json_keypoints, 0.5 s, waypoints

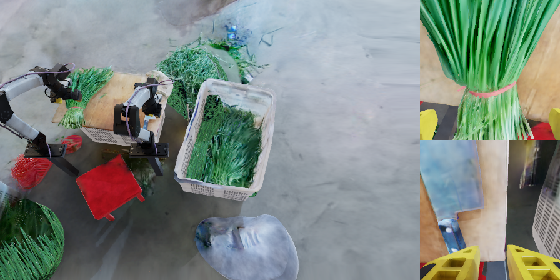R 179 -305 79, 4 1 -100, -18 -98 -1, 22. L 251 159 116, 10 -2 -99, 8 -100 2, 93. Camera -618 -603 1333, 46 0 -89, -1 -100 0
{"right": {"points": [174.5, -306.1, 198.6, 182.5, -284.8, 79.0, 175.2, -325.9, 78.4]}, "left": {"points": [238.7, 160.6, 235.2, 256.0, 102.5, 117.2, 246.6, 215.1, 114.5]}}

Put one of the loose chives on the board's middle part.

{"right": {"points": [153.7, -455.4, 195.2, 157.5, -433.8, 75.3, 148.9, -474.7, 75.0]}, "left": {"points": [218.9, 240.9, 332.8, 243.1, 184.2, 215.0, 241.3, 298.6, 215.1]}}
